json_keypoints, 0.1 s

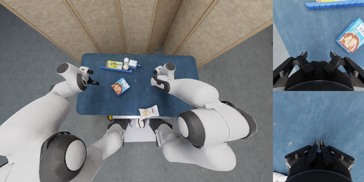R 537 -198 41, 0 1 -100, 52 -85 -1, 7. L 464 449 158, 0 1 -100, -21 -98 -1, 85. Camera 262 45 889, 18 -1 -98, 0 -100 1
{"right": {"points": [536.4, -199.3, 160.6, 529.5, -186.8, 40.7, 543.7, -210.1, 40.5]}, "left": {"points": [464.2, 448.0, 277.8, 453.2, 397.4, 157.5, 475.7, 499.9, 158.2]}}

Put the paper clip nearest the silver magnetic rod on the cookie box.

{"right": {"points": [524.2, -148.7, 188.2, 518.4, -140.3, 68.2, 528.5, -157.7, 68.2]}, "left": {"points": [464.1, 447.9, 277.9, 453.1, 397.3, 157.6, 475.5, 499.8, 158.2]}}
